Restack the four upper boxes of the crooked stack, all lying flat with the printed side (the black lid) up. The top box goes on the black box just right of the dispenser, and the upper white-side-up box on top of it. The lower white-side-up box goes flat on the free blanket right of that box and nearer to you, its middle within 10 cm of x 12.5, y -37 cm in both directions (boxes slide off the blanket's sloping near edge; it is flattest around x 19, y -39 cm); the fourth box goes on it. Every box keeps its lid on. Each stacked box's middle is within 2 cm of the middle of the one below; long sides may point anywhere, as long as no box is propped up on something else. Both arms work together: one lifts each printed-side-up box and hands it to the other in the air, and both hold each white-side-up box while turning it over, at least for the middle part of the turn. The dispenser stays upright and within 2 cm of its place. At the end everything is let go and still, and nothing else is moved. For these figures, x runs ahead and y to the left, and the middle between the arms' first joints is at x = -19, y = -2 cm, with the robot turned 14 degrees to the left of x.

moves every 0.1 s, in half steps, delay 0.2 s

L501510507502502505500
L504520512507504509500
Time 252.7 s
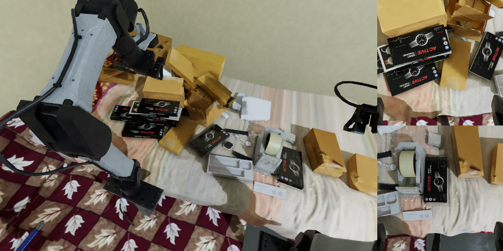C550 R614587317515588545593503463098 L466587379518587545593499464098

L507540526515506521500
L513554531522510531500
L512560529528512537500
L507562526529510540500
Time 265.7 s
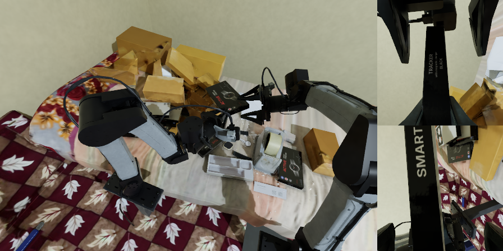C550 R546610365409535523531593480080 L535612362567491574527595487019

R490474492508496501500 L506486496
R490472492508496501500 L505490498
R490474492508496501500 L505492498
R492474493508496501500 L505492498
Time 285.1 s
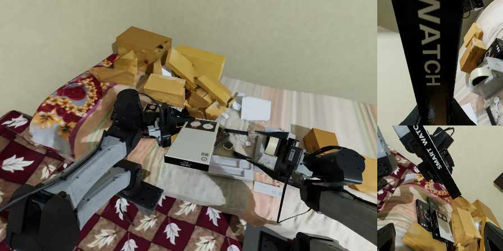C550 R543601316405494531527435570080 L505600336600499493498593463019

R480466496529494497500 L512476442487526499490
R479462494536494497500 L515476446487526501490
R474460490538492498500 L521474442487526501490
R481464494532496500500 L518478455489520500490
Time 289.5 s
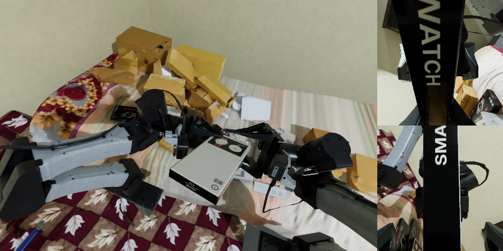C550 R527592309401493511511410541080 L521593316593496463488590459019

R501500507
R501500507497504501460
R501500507497504501460
R501500507497504501460
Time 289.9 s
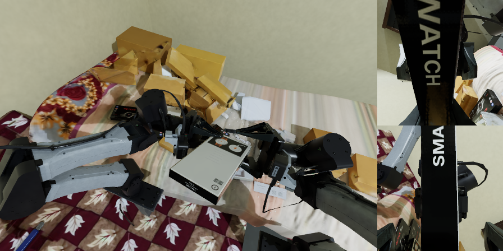C550 R527592309401493511511410541070 L521593316593496463488590459019

R502500505497502501460
R500500504497502501471
R500502504497502501482
R500502504497502501482
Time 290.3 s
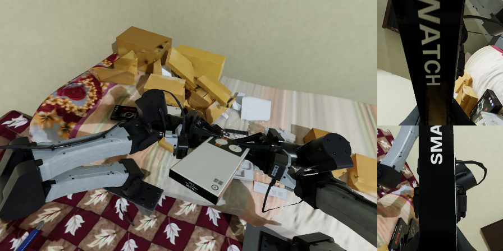C550 R527591310401492512512410541019 L521593316593496463488590459019

R500502504497502501482
R500502504
R500502504
R501500503493502501490 L502500501497500501490
R503500503490502503490 L503500499493500501490
R506494502476502506490 L503496497481500505490
R508490501465502507490 L506494496469502507490
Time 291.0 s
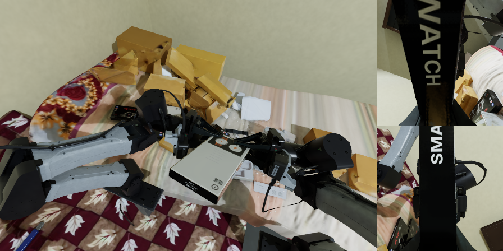C550 R527591310401492512512410541019 L521593316593496463488590459019

R510488502455504510490 L509492495459502511490
R513484501447504513490 L511492494450502512490
R512486503441502513490 L511492494445502514490
R513488505438502514490 L510496496442502515490
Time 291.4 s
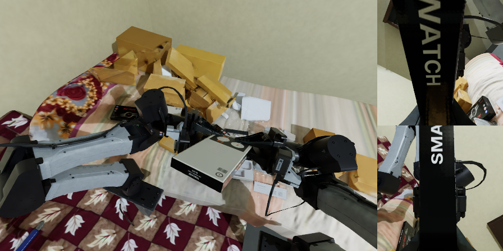C550 R528589310401490513515417553019 L522591315593493464485583446019

R512490507436502515490 L510498496441502517490
R511492509436502515490 L510500497441500517490
R511494509436502515490 L510500497441500517490
R513496512436502515490 L510502497439500517490
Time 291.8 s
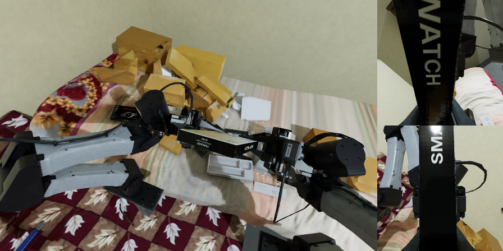C550 R530585310402487517521435573019 L524588315593490465480565427019

R513498512436502515490 L509504499439500518490
R512498513437502518490 L510506502439500518490
R513500516437502518490 L510508502439500518490
R512504518435502517490 L510508502439500518490
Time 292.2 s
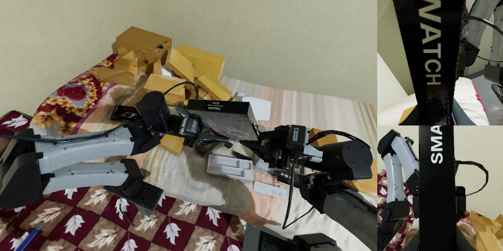C550 R531583310403485521526460588019 L525587314594488468475540412019

R512506518436502515490 L510510502441500517490
R513506516438502516490 L508510501441500517490
R512508518439500517490 L509512504441500517490
R512512518439500517490 L509514504441500517490
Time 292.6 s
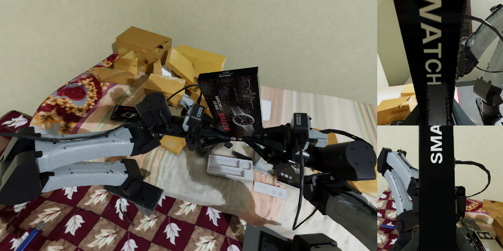C550 R533582311405484526528489595019 L526586314595487472473511404019

R512514518438500516490 L510518502441498519490
R513516516438500516490 L508518501442498520490
R511516515439500517490 L510522502442498520490
R511518515441500517490 L512524503442498520490
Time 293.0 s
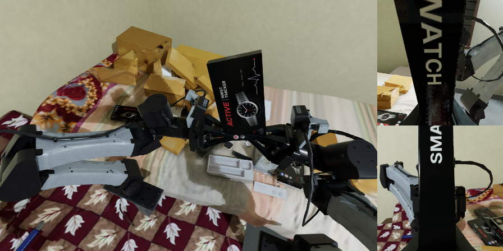C550 R535582313406484530527519594019 L528586315596487476474481405019

R514522514441500517490 L510524502443498518490
R514528514439500517490 L509522499443498518490
R512534513439500517490 L509524499443498518490
R513540512439500517490 L509528499443498518490
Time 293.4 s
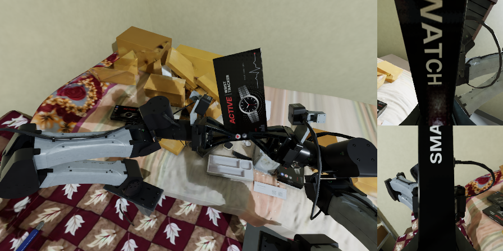C550 R536583315407486534523548585019 L529587315597489481478452415019

R513546512440500515490 L510534497445498519490
R513552512438498514490 L510540497444498521490
R513558510438498514490 L510552497445498523490
R515562506438498514490 L510564497445498525490
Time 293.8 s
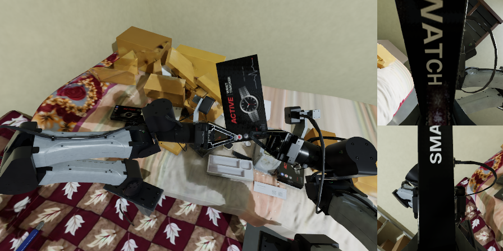C550 R538586316407488536517571568019 L530589316599492485484429432019

R512562503445498512490 L500554496454498518540
R511558500450498512490 L486540497461498512540
R509546499465498507490 L463536500477500510536
R507524494481498503490 L439536506486502507509
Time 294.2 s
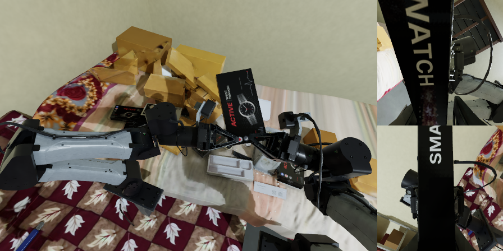C550 R539592318408491537510589545019 L531592315599496488491413452043

R511520494494500498490 L429544510501500507500
R515522495500502494490 L430558508513502512500
R528524500502506490490 L451578508524502520500
R535522503508508486490 L470590511535500525500
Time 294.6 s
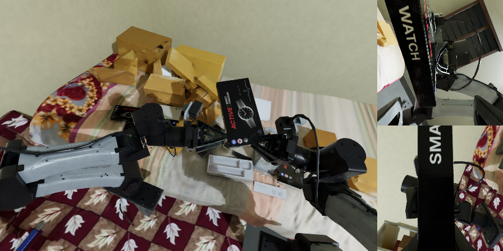C550 R541595319408493539507594533019 L522594318600498492495409459065

R543518506512510486490 L486602518541498532500
R546512508517510483490 L491604527547496534500
R549514507515510484490 L494598532550496535500
R549514507516510483490 L495594539552494536500
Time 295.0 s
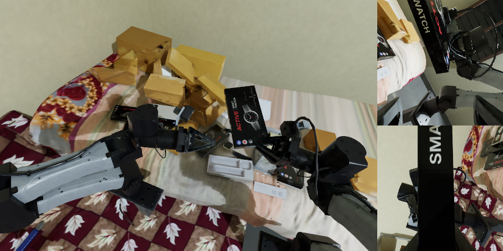C550 R547602322412500547512596524019 L517604320599512496509415448065

R548514504516510483490 L493586545552494536500
R548514504517508483490 L491580550552492536500
R548516504517506483490 L488574556552492538481
R546520503515506484490 L489568560552492538481
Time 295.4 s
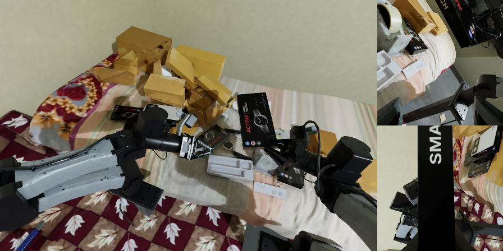C550 R556608324417506556519597516019 L516618325595532502525430433065

R544522503514506486490 L487560564552492538490
R545520501514504486490 L486556568552492538500
R545520501512504487490 L482554571549492539500
R546518499514504486490 L479554573548492541500
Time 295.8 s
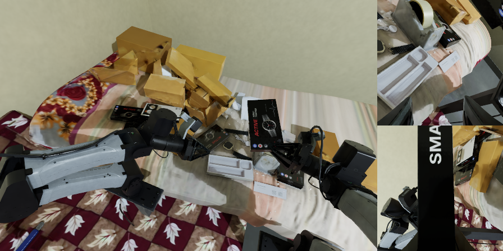C550 R564616326423513563523597509019 L515629332586549514540452422046

R546514499517504485490 L478550575547492543500
R546514499516504487490 L479544578548492541500
R550512499516506487490 L480538581548492541500
R553512498513508488490 L478538582547492543500
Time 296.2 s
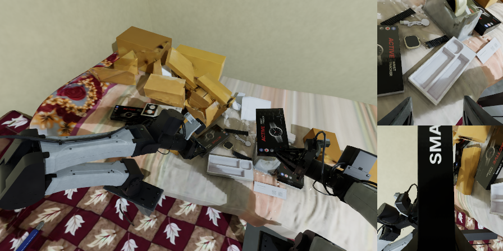C550 R572623326429519567526597500019 L513639341573562528550478416046

R556508499513508488490 L473536582547492543500
R558506500515508489490 L473532582547492543500
R561502499516508487490 L470532581547490545500
R560500496516508487490 L469530578545490544500
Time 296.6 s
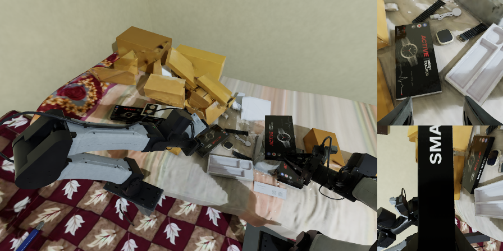C550 R581629325435524572526596492019 L511646352558569543555506417046

R562498497518508488490 L466528575544490546500
R564498498518508488490 L465526572543492548500
R562498495515508489490 L464524568543492549500
R562498495515508491490 L461522564541492549500
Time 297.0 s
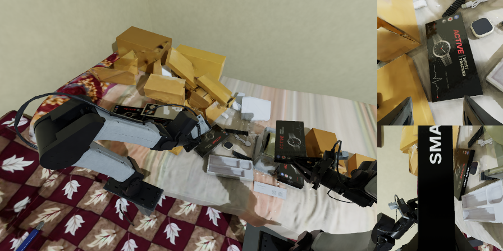C550 R591633324441528576527595486019 L509651363542568560555534424046

R564500496515508491490 L459520559540492551500
R563502493515508491490 L459518554539492552500
R559508492512506492490 L458516550537490554500
R557512493512504492490 L457516547536488555500
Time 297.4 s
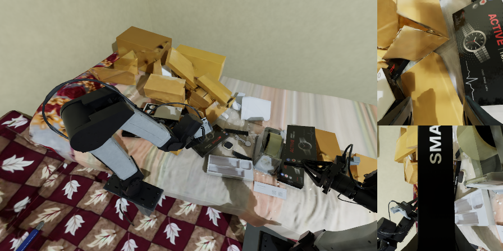C550 R601637323446531578527594481019 L506654372526561575547559435046

R550520494509500493490 L458514541534488555500
R545526495509498495490 L455514536533488557500
R531536497508494497490 L453514531530486559500
R522542500508492497490 L452516528527484561500
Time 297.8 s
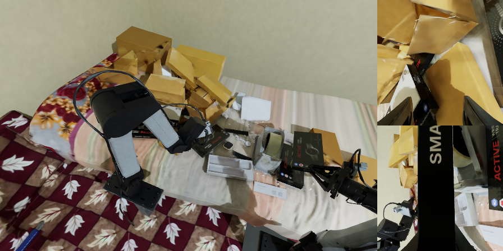C550 R609643321447534578525594476019 L502657380509550586535579450046

R512522503510494497490 L461512517518488546500
R507516505510496496490 L460516518513486542500
R505512509512498496490 L463518522512486535500
R502514512513498501490 L463522522508484533500
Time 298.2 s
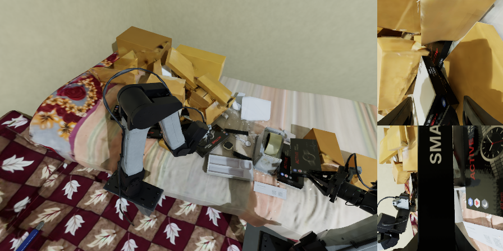C550 R612651320443537573526593473019 L498659385494538592519591463046

R502510512513500501490 L461524517504486527500
R504500512513500499490 L463518517503488520500
R503494514515502500490 L465518516500490515500
R501494513514502502490 L469518513499492513500
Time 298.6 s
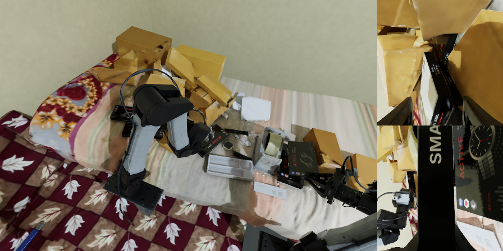C550 R612656319442538572526592472019 L496661388485533593510594469046

R499494513514502502490 L473518513500492511500
R497492512512502503490 L473520513500492511500
R497492512511502504490 L472520510498492510500
R496490509511502504490 L474516507498494510500
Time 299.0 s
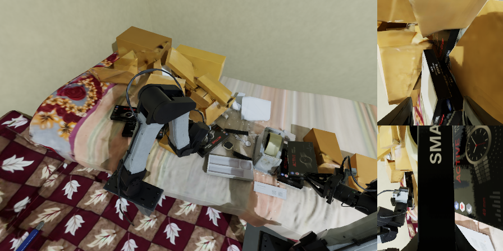C550 R612657320443539572528592473019 L495663391482531593508595470046

R496490509513502505490 L475510503499496508500
R498486510513502505490 L478510500499496508500
R498486510513502505490 L477510499497496507500
R500484511514502503490 L477512499497496507500
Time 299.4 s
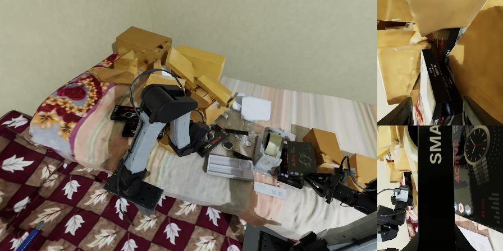C550 R612658320442539572527592472019 L494664392481530593507595471046

R500484511514504502490 L477510499497496507500
R500484511514504502490 L477510499497496507500
R499482508514502503490 L477510499497496507500
R495482507513502505490 L477510499497496507500
R499482508514502503490 L477510497497496507500
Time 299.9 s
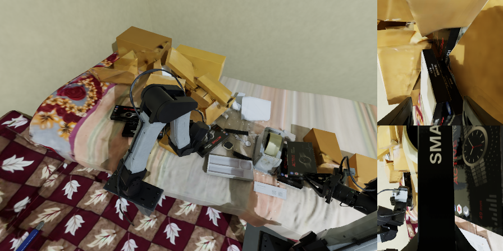C550 R612658321443539572528592472019 L494664392480530593507595471046

R497482507514502503490 L480510496497496507500
R499482508514502503490 L485510494498498506500
R498482510514502503490 L487510495
R499482508514502503490 L487510495
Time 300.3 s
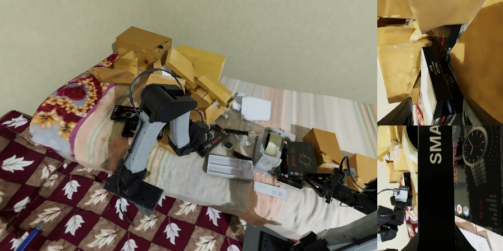C550 R612658321443539572528592472019 L493664393479530593507595471046

R497482507514502503490 L487508495
R499482508514502503490 L487508495
R499482508514502503490 L487508495
R497482507514502503490 L489506496
R498482510514502503490 L489506496
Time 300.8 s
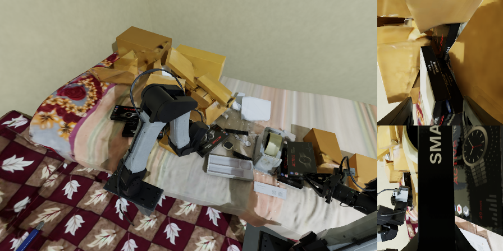C550 R612658321443539572528592472019 L493664393479530593506595470046

R499482508514502503490 L489506496
R497482507514502503490 L489506496
R499482508514502503490 L491506494
R499482508514502503490 L491506494
R499482508514502503490 L491504494
R499482508514502503490 L491504494
R493482512519504506490 L491510496497500501500
R489480517524506510490 L490514498497502503500
R484498517522504511490 L488514513497500501500
R478516513515504510490 L488514525
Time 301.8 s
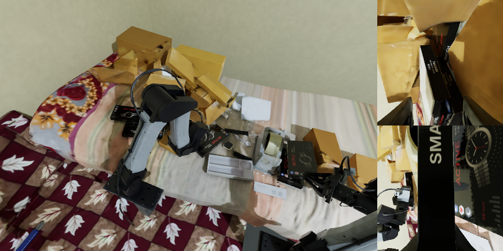C550 R612657321443537573527593475019 L492664393478530593506595470046

R476524506509502510490 L486516540496498500500
R477520504504502512490 L492514551496496500500
R484510502500502500534 L496512552496496499500
R487500501497500490534 L497512551496498500500
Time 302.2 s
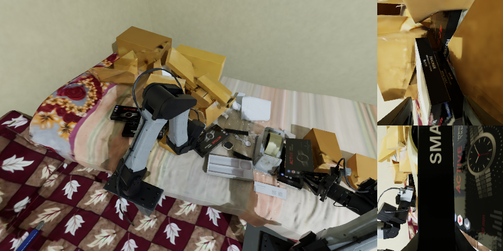C550 R611661323443532575527594481019 L488666397474530592506595470046

R483494500490500481525 L498506536499498502500
R487490501485500468500 L499500523501498503500
R498490488482506469500 L497498497500502511460
R510498474480516475500 L496498479500504517460
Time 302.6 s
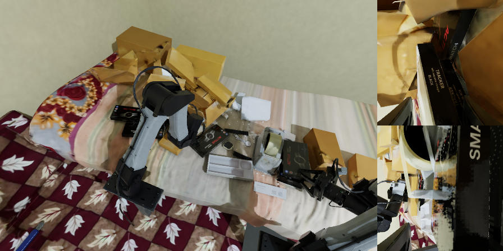C550 R610663325445537575536591481052 L487667404470530591507595471046

R523504453483522484500 L493492474502504522477
R529504438485526494500 L490492472500502526479
R538496431491530496500 L494472472504502523480
R538486431495528496500 L497452469506502517480
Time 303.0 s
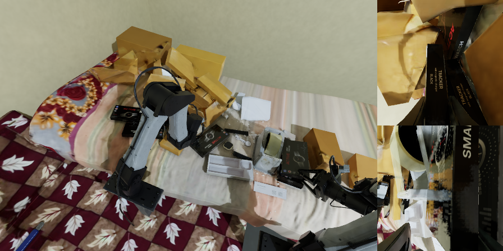C550 R612662322455550575548584473052 L486665404470526592502596473021

R532458448506522491500 L496440457504502510490
R528438462512516487500 L497424449505502504490
R500436485516500481500 L511422442503510497490
R478444502519488475500 L522428440503516493490
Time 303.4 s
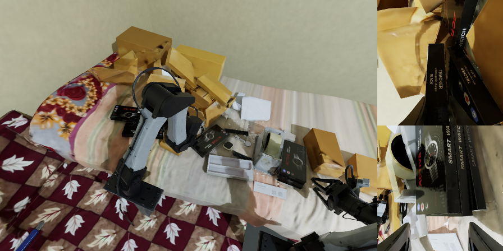C550 R619659312468552579543583464052 L485661399469524592493596473020

R466456514523478470500 L531438439501522487490
R458464520525476469500 L533446440499526487490
R452468522528474468500 L535452445498530484490
R455468521530474469500 L539458451496532483490
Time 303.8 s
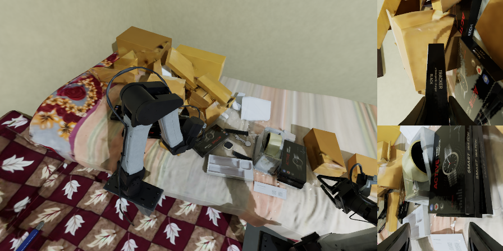C550 R618650313470549582555579473052 L487651389477525594490595472020

R457466521531474467500 L541464456495534485490
R457468521532474468500 L542468459493534486490
R453464520534474469500 L542470461491536485490
R449462518536474469500 L544468461491538485490
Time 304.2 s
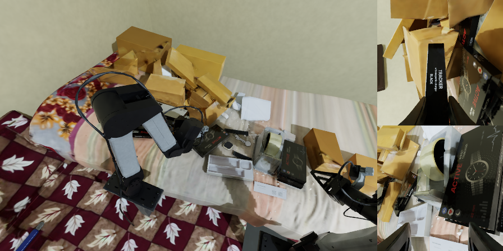C550 R613646317467543584571570492052 L492645382492528596491595471020

R448460518538474470528 L544466461491540484490
R445460514537474472528 L544468460489540485490
R444464512536472474513 L544466460490542487490
R442466509536472474500 L544464460491542485490
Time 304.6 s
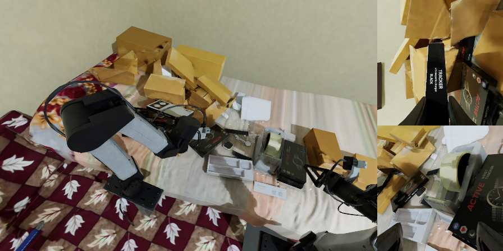C550 R607641321462535586582555514073 L496640378509533594492594468020

R442468509537472472500 L542462459491544485490
R441468507537472472500 L541462456492544488490
R439470506535472473500 L539460456493544486490
R438474505533472472500 L537456457493544484490
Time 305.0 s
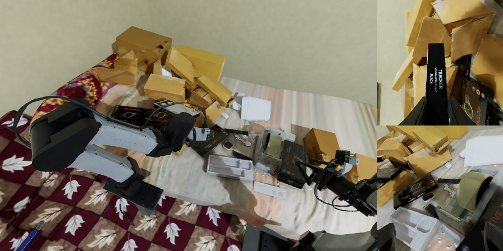C550 R600636324454525585586535536080 L501635373526537589491593464020

R438478505531472471500 L536454454496544483490
R438482503529472471500 L536452454496544483490
R438484503529474471500 L535454451496544483490
R440484504532474468500 L534456449496544483490
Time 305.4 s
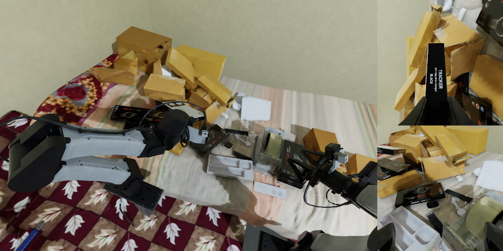C550 R592631327445519581583512554080 L504630366545539581490592461020

R440484504530476469500 L536454448497544481490
R440488504529476471500 L538454444497546481490
R443488503531476471500 L538456444497546480490
R445490502531478471500 L538456442497546480490
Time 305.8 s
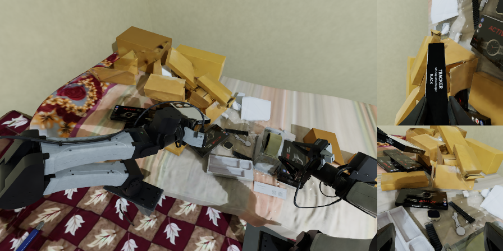C550 R583627330436516575574486566080 L507627360560539570488591460019

R448490501533480472500 L538458438497546480490
R448488501533480472500 L537464435497544481490
R449488499532480474500 L537462435497544481490
R451486498536480474500 L535466434496544483490
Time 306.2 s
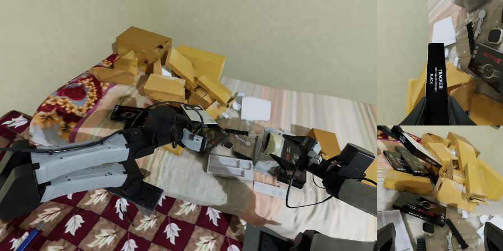C550 R574624332428513568559461571080 L511623353574535557488591459019

R455482499541480473500 L535464434496546483490
R456482497540480475500 L536460432497546481490
R455480495539478477500 L538454431497546480490
R455478495541476480500 L538446431498546478490
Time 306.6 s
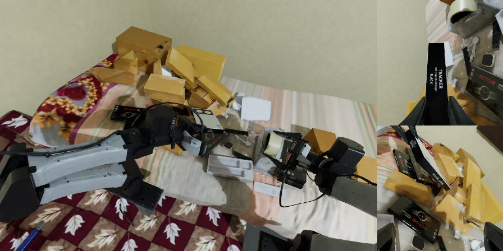C550 R566621333421511560543440567080 L515621346584533542486590458019

R457474495544474481500 L540444432498546478490
R456472497546474482500 L544440429496546479490
R451478500540476486500 L544444434497540481490
R445482502535478488500 L541444441499534482490
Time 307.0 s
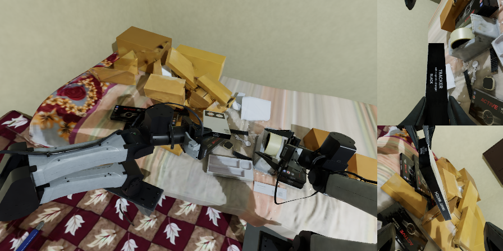C550 R558618332414507551527422557080 L520618340593526527486590459019

R446490511520486493500 L531448454500524483490
R452496517510494496500 L524452467501518487490
R461498523506500496500 L519456473501512487490
R472498526503506499500 L517454479503510488490
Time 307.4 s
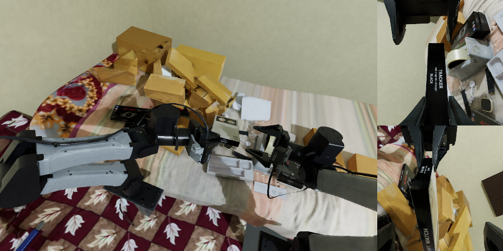C550 R548615332408505539514411544080 L525617334596525515483589458019

R479498526503508499500 L514456482503508488490
R483500526498510499500 L512458486503506488490
R487500523497510501500 L512456486503506488490
R489496522497510501500 L512456487504506489490
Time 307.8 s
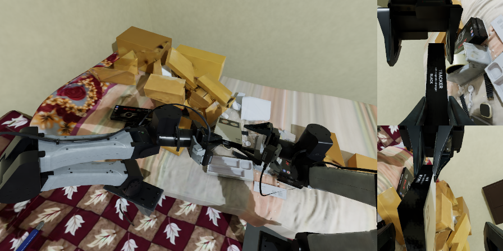C550 R542615333407505536512410542080 L526616332596525512482589458019

R492500520495508502500 L511456489504506489490
R492498520497508501500 L511456489504506489490
R490498520497508501500 L512458487504506489490
R493496517497508501500 L512458487504506489490
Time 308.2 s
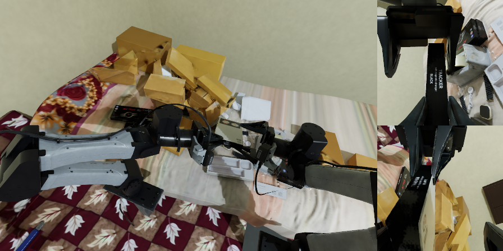C550 R540615335407505537512410542080 L527616332596525512482589457019

R498496514497508501500 L511456489505506487490
R501496513497506501500 L509456489505506487490
R502496512497506501500 L509456489504506489490
R502498512497506503500 L507458488504506489490
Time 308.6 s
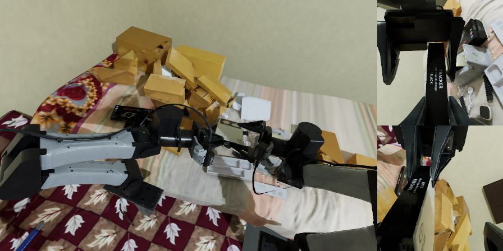C550 R538615336408505538512410542080 L527616331596525512482589458019

R503498510497506503500 L509458489504506489490
R503500510495506502500 L507460488503506488490
R503500508496506500500 L507460488503506488490
R503500508496506500500 L507460488504506489490
